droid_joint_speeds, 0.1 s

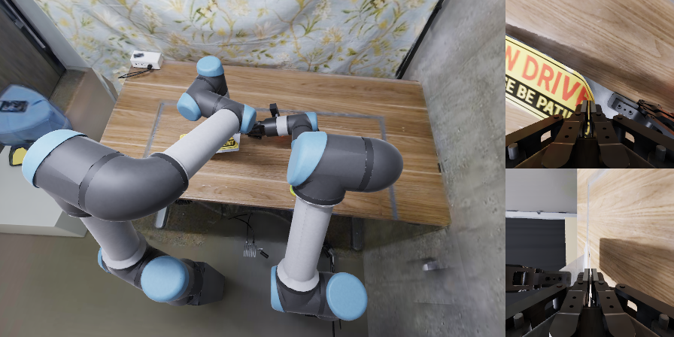R joints -181 -55 108 -132 -17 -12, 569 105 110, -4 96 -29, 1 -29 -96, 2. L joints -200 -74 102 -116 -98 -47, 553 153 145, -9 -12 -99, 45 -89 7, 2. Camera -19 16 1014, 43 2 -90, 9 -100 1

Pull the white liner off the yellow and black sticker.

[0.00, 0.02, 0.11, -0.09, 0.05, -0.04, 1.00, 0.03, 0.07, -0.12, 0.05, 0.00, 0.03, 1.00]
